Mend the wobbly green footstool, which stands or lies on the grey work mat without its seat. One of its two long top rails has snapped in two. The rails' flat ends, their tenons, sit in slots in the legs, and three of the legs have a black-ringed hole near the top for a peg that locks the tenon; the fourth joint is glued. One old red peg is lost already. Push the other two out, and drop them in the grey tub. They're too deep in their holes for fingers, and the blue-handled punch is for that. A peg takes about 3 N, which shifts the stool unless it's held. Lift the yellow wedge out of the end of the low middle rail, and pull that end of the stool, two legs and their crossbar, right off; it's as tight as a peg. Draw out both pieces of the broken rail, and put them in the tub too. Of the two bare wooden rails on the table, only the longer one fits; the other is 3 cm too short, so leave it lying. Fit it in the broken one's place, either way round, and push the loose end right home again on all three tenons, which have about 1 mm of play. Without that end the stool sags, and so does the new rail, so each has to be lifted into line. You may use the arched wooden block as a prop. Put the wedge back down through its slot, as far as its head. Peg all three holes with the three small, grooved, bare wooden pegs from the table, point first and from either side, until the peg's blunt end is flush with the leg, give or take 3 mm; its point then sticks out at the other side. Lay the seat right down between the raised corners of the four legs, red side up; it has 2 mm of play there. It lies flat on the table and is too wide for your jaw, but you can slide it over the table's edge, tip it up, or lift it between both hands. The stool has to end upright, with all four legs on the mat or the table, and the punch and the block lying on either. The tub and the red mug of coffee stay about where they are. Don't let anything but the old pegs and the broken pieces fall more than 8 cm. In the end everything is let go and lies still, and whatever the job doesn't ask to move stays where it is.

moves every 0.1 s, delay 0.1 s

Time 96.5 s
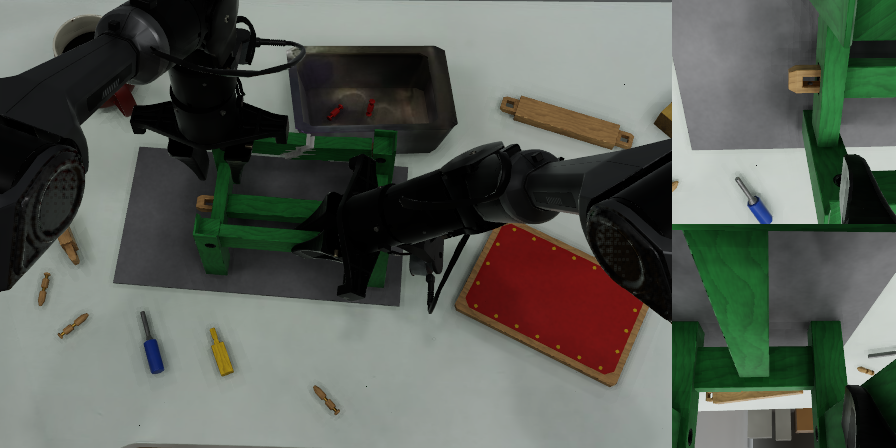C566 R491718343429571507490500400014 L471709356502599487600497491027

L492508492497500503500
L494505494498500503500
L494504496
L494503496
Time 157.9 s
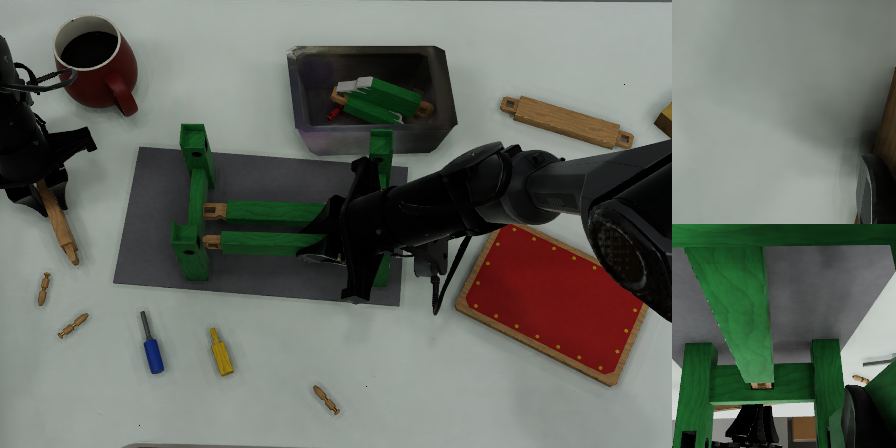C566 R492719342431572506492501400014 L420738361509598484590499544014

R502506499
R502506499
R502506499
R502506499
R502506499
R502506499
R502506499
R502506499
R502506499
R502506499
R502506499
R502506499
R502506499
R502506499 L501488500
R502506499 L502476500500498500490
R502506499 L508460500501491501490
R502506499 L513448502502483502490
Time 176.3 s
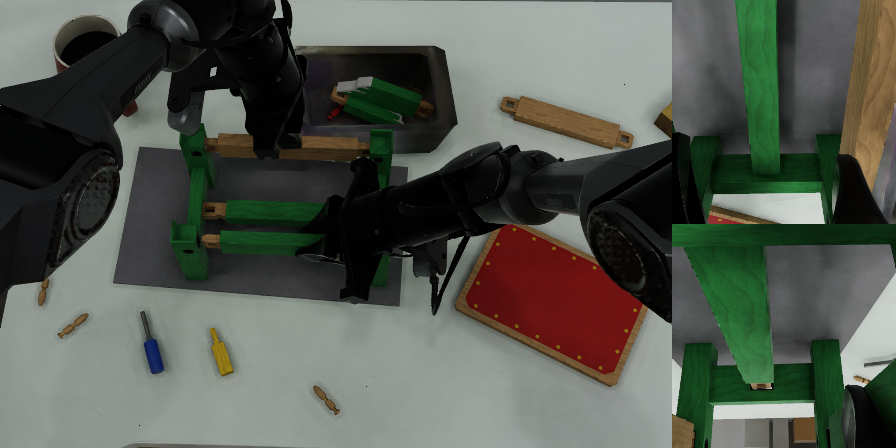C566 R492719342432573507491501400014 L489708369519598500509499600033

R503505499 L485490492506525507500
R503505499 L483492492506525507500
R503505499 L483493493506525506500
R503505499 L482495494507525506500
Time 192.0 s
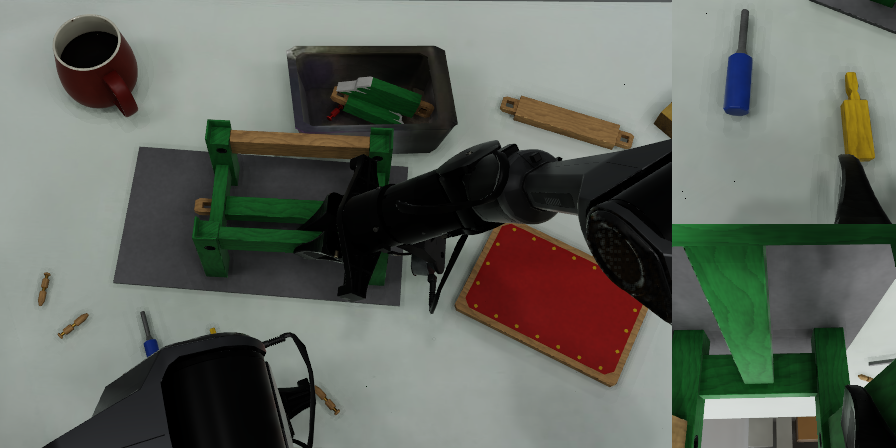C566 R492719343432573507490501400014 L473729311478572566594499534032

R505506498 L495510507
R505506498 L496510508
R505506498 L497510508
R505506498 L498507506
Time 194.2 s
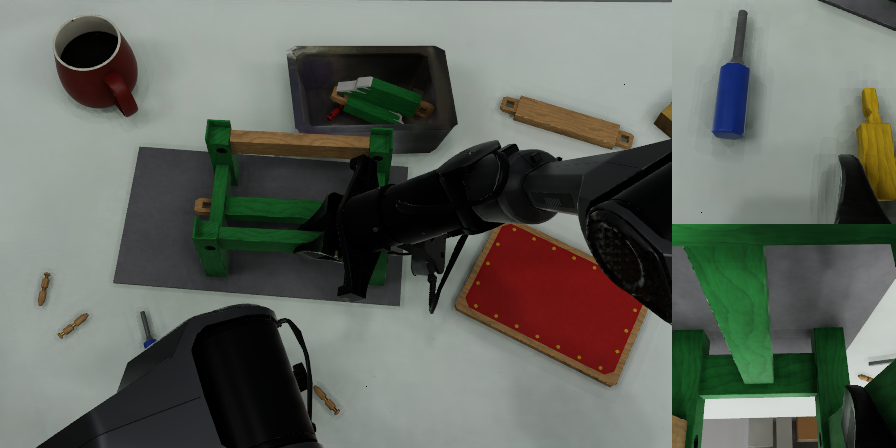C566 R492719343432573507490501400014 L471736316475572565593499536032

R505506498 L499505505
R505506498 L499504505
R505506498 L499504504
R505506498 L500503503
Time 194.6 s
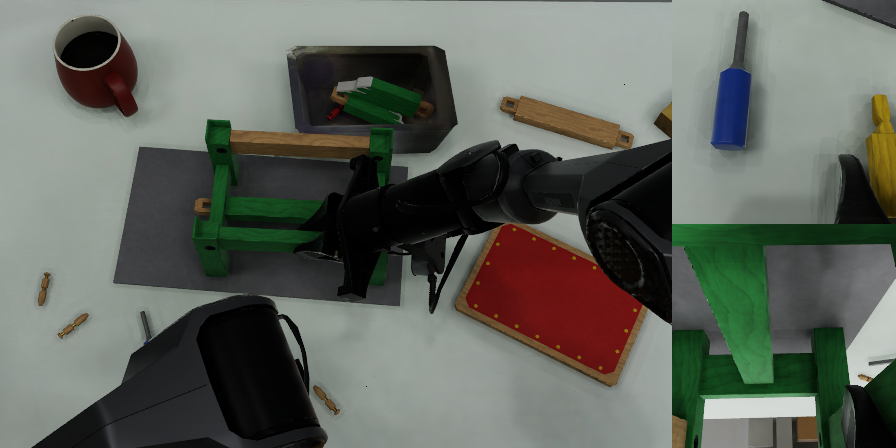C566 R492719343432573507490501400014 L470737317475572565593500536032

R505506498 L500501501
R505506498
R505506498 L500500500500500500476
R505506498 L500500500500500500476
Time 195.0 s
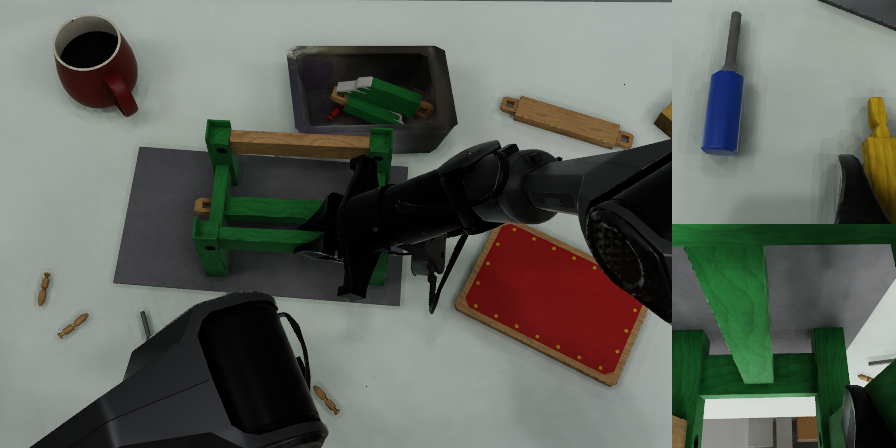C566 R492719343432573507490501400014 L470738318476572565594499535026

R505506498 L500500500500500500487
R505506498 L500500500500500500495
R505506498 L500500500500500500495
R505506498 L500500500500500500495
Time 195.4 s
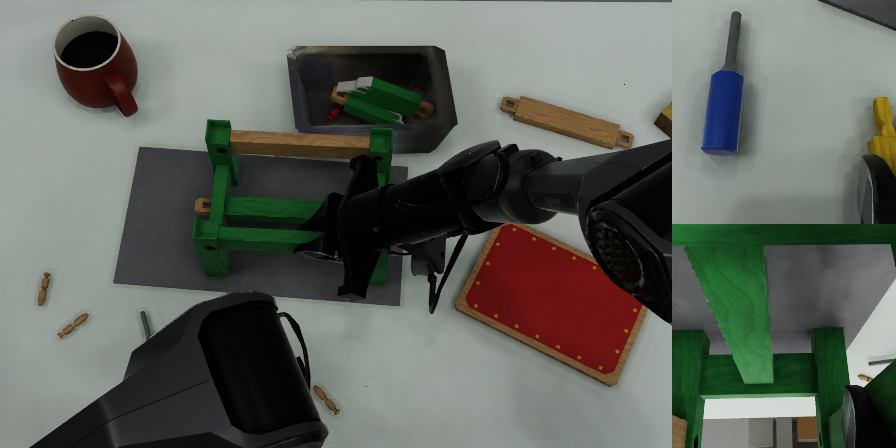C566 R492719343432573507490501400014 L470738318476572565594499535013

R505506498
R505506498
R505506498
R505506498
R505506498
R505506498
R505506498
R505506498
R505506498
R505506498
R505506498
R505506498
R505506498
R505506498 L500487501
R505506498 L499474501500499498490
R505506498 L498458504500495492490
R505506498 L495450506499492486490
R505506498 L494454507497489482490
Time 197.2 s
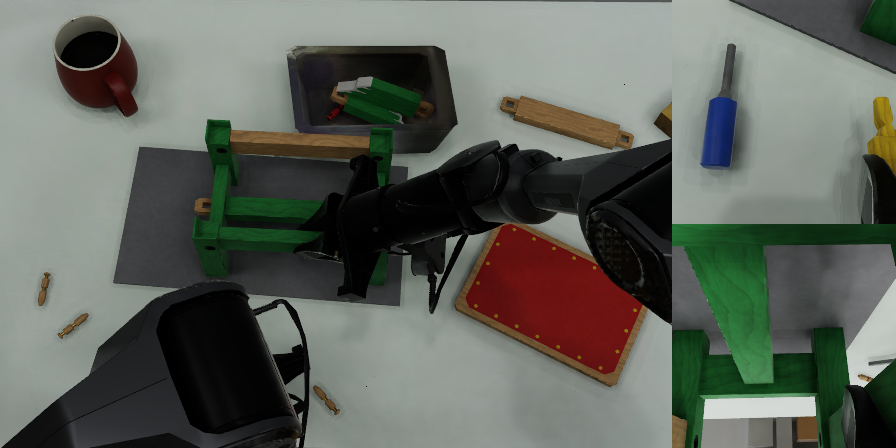C566 R492719343432573507490501400014 L471729320479572566593494537013

R505506498 L494460507496488481490
R505506498 L496467507495488480490
R505506498 L497471507495489479490
R505506498 L497474507496489479490
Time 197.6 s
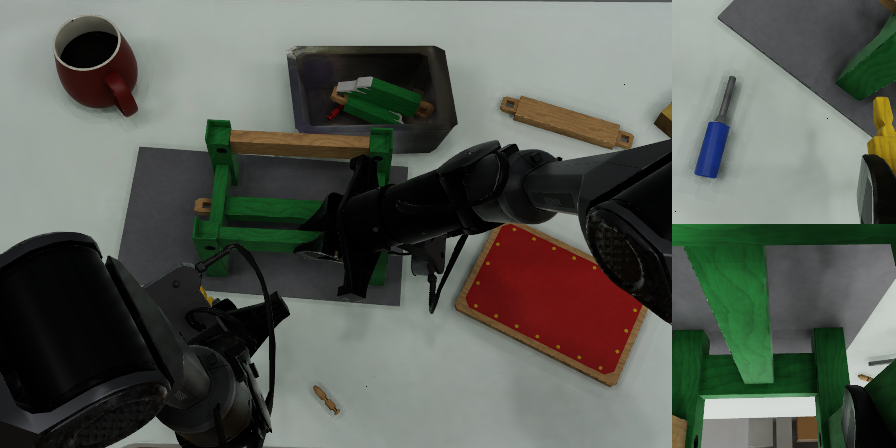C566 R492719343432573507490501400014 L470715324485577561583476550013

R505506498 L497475508496489479490
R505506498 L497476509495489479490
R505506498 L498476510495490478490
R505506498 L498478511495490478490
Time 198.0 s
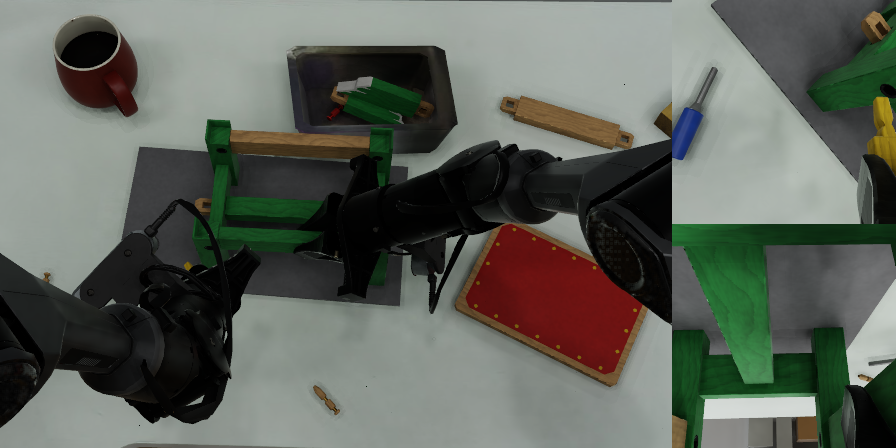C566 R492719343432573507490501400014 L468707327495582557567460562013

R505506498 L498480512495490478490
R505506498 L497481515495490479490
R505506498 L498481517495490479490
R505506498 L500483521494491478490
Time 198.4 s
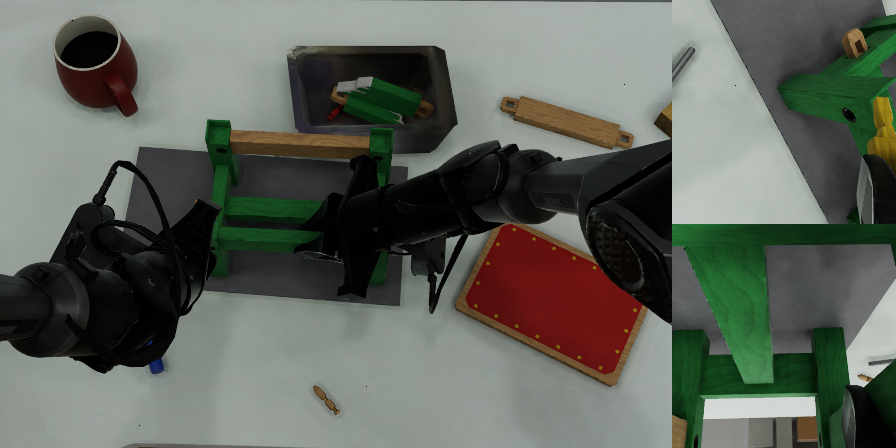C566 R492719343432573507490501400014 L466701332506585553547451573013

R505506498 L500484524493491478490
R505506498 L500488525491492478490
R505506498 L499491526491493479490
R505506498 L499496525489495479490
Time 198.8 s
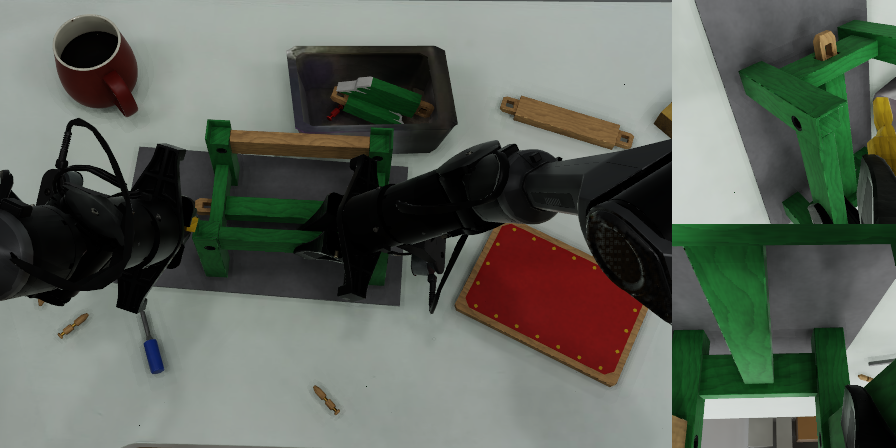C566 R492719343432573507490501400014 L464697341519586548525449582013

R505506498 L499503523487496479490
R505506498 L500508520485497479490
R505506498 L502510518484498479490
R505506498 L502512514483500480490
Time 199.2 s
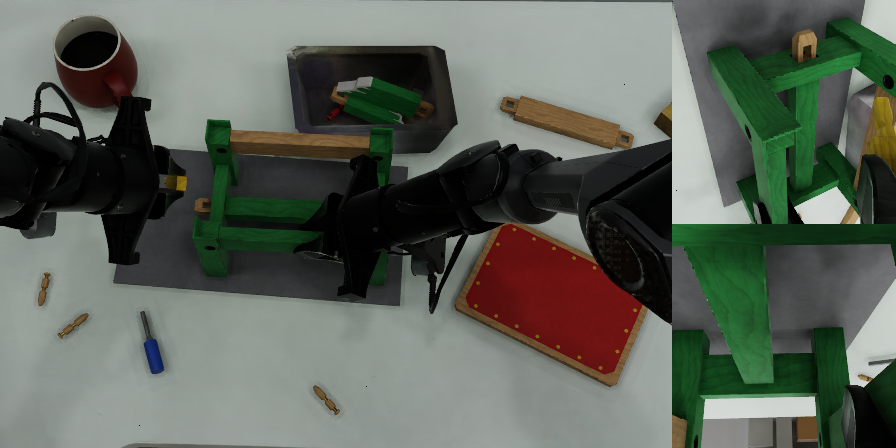C566 R492719343432573507490501400014 L462699350534586539507457590013

R505506498 L502513512483502481490
R505506498 L503515510483503481490
R505506498 L503515508482504481490
R505506498 L504516506482505481490
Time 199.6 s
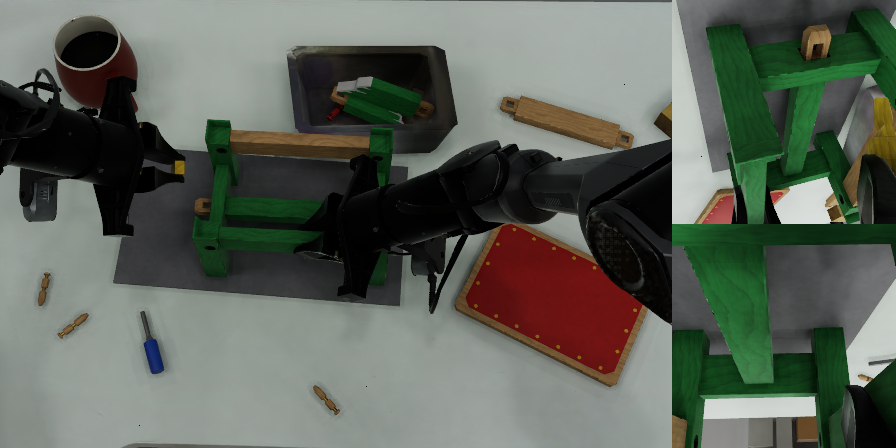C566 R492719343432573507490501400014 L461705356550583523499474596013

R505506498 L504515504482507482490
R505506498 L505514501483508483490
R505506498 L505512498485508486490
R505506498 L505508497488507488490
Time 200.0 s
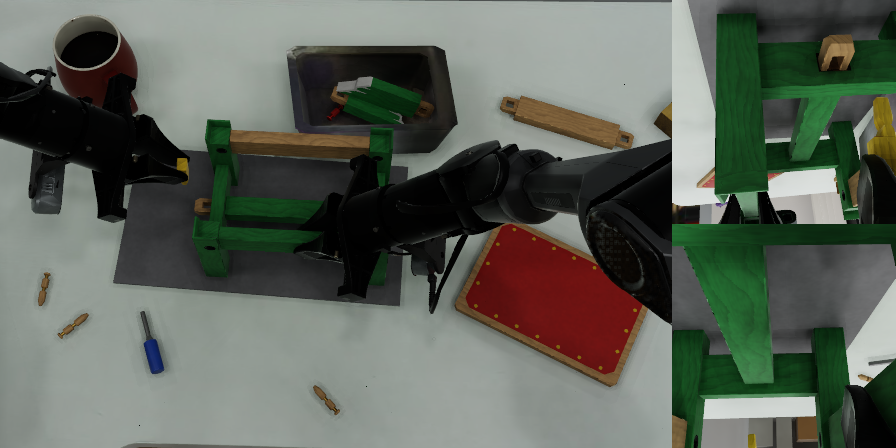C566 R492719343432573507490501400014 L461712359565576506500492600013

R505506498 L507505496493505492490
R505506498 L508502496496503495490
R505506498 L509501496498502497490
R505506498 L510501497499502497490
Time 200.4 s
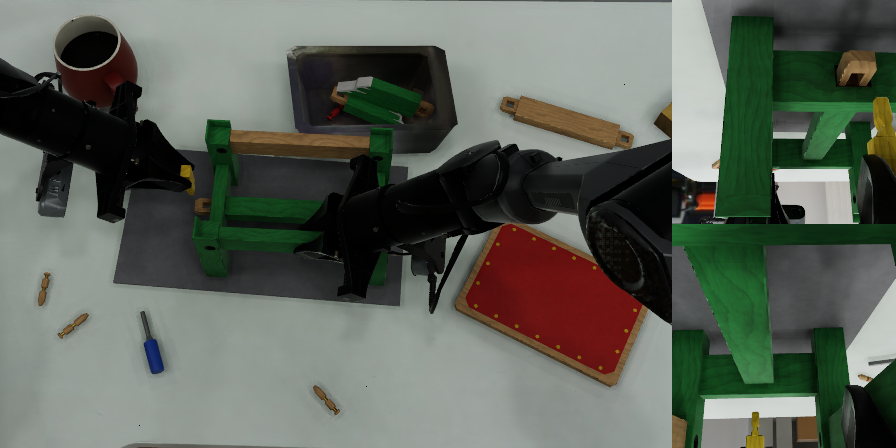C566 R492719343432573507490501400014 L462716358569572498503500600013

R505506498 L512501497499502497490
R505506498 L511500498500502497490
R505506498 L509498500500502497490
R505506498 L507496501
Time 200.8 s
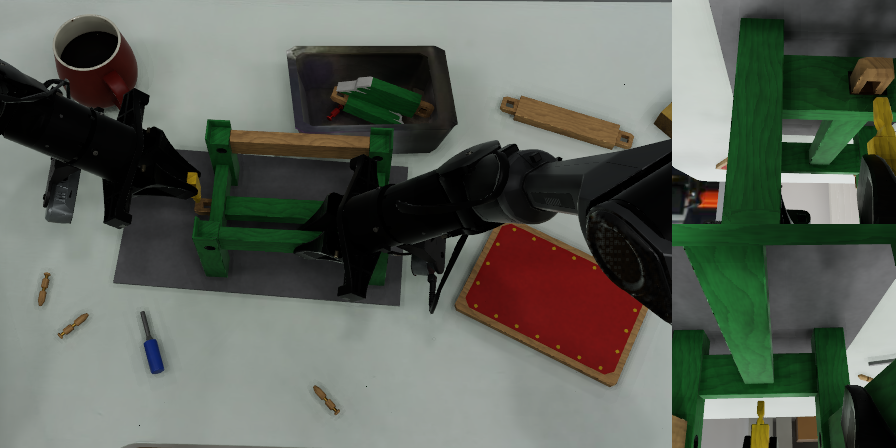C566 R492719343432573507490501400014 L463718357570571496504502600013

R505506498 L507495501
R505506498 L507495499
R505506498 L507495499
R505506498 L505495499
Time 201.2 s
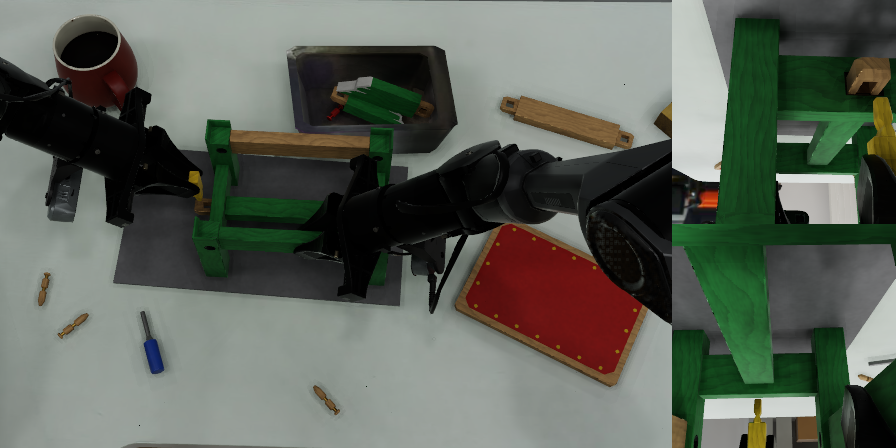C566 R492719343432573507490501400014 L464718358570571496504501600013

R505506498 L504496499
R505506498 L502497499
R505506498
R505506498
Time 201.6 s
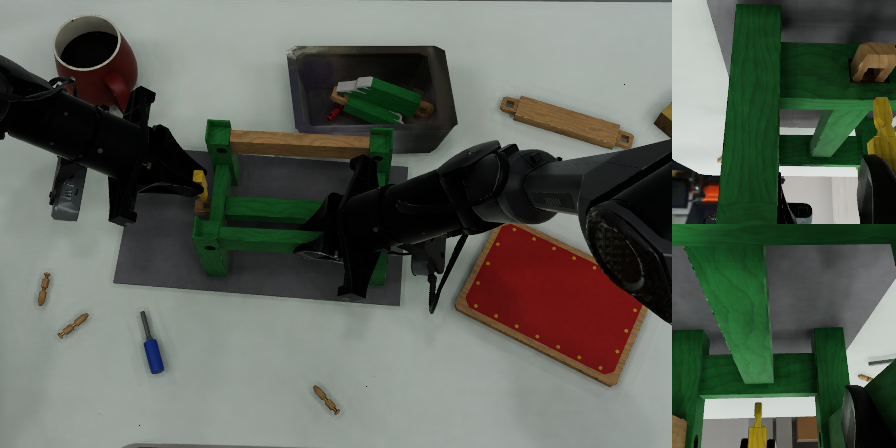C566 R492719343432573507490501400014 L465717358571570495505501600013

R505506498
R505506498
R505506498
R505506498 L500501500
R505506498 L500503500
R505506498 L500504500
R505506498 L500506499501500501490
R505506498 L500507499
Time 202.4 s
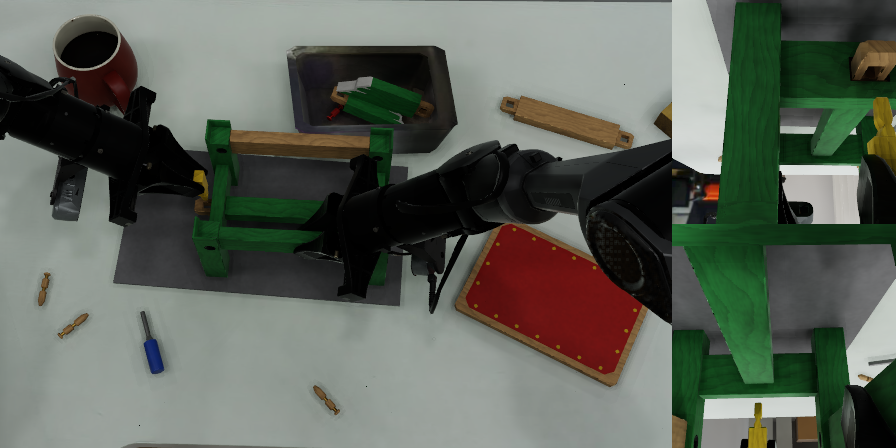C566 R492719343432573507490501400014 L465717358572570495506501600013

R505506498 L500508499
R505506498 L499508498
R505506498 L499507498
R505506498 L498507499
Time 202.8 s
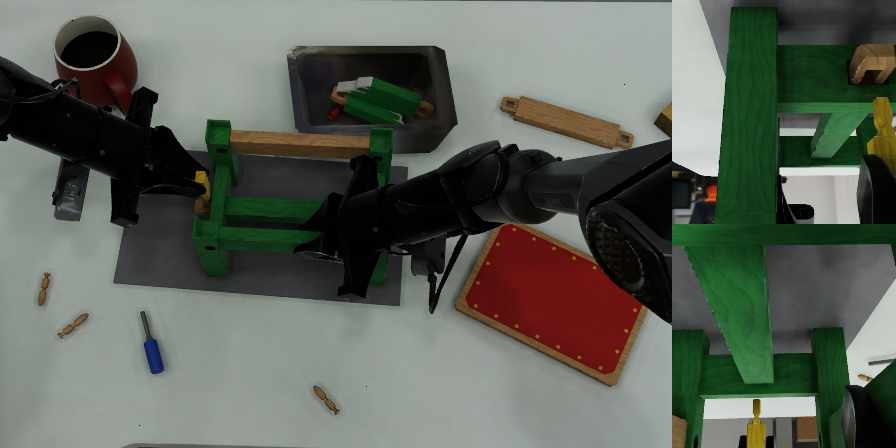C566 R492719343432573507490501400014 L465717358572570496506500600013

R505506498 L496509499499498500490
R505506498 L496510499
R505506498 L495510500499498499490
R505506498 L494509500
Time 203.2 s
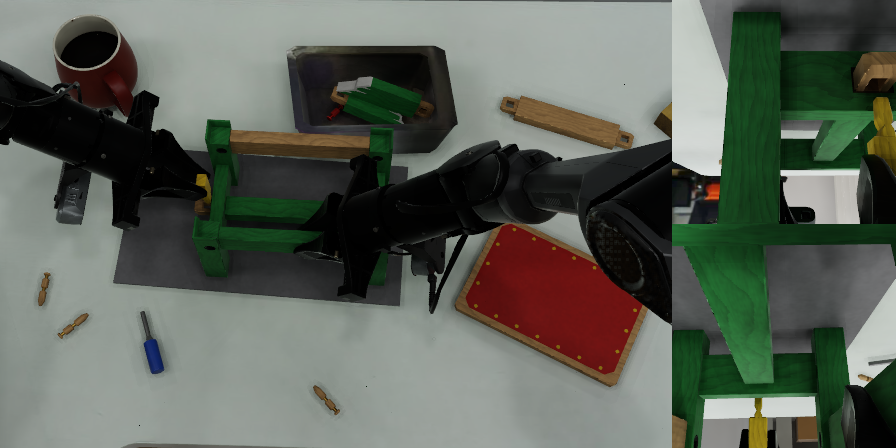C566 R492719343432573507490501400014 L466719357572569496506500600013

R505506498 L494509500499499498490
R505506498 L495508501
R505506498 L496508501
R505506498 L497508501
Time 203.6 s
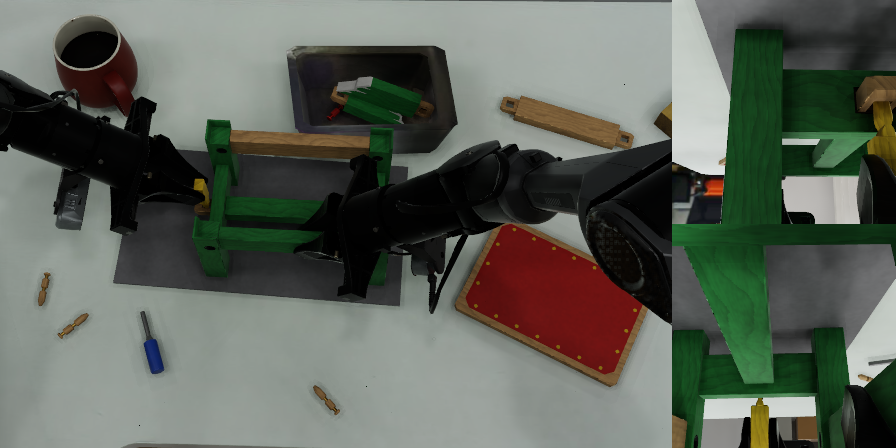C566 R492719343432573507490501400014 L465721357573568495506501600013

R505506498 L497508501
R505506498 L499511500500499502490
R505506498 L499512500500499504490
R505506498 L499510500500499504490
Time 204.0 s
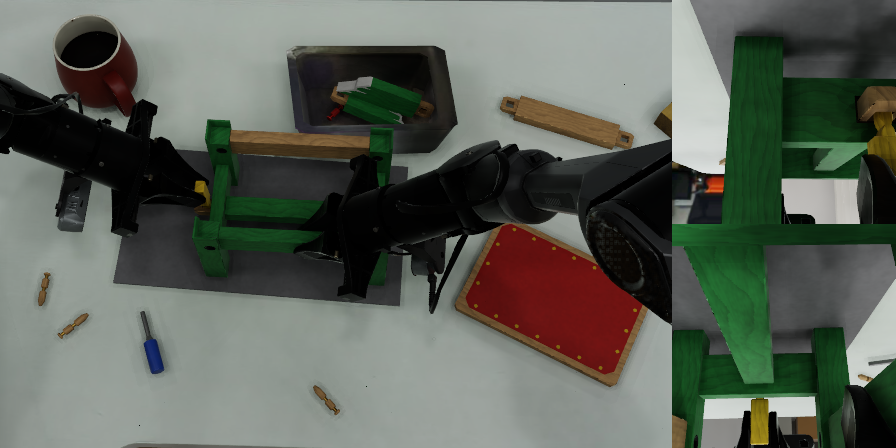C566 R492719343432573507490501400014 L465722357574567495506501600013

R505506498 L499512500500499505490
R505506498 L498514500500499506490
R505506498 L498513500500499505490
R505506498 L497511500500498504490
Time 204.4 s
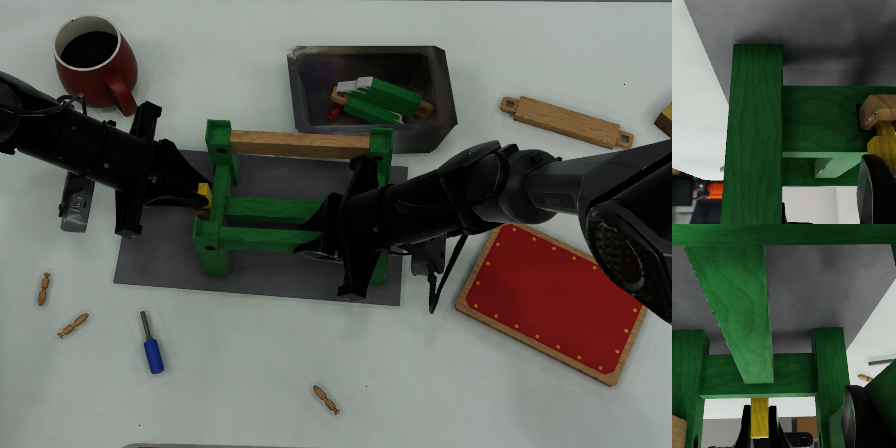C566 R492719343432573507490501400014 L465723357572569495507500600013

R505506498 L498508500500499503490
R505506498 L499505500
R505506498 L499504500500499502515
R505506498 L499505500500499502515
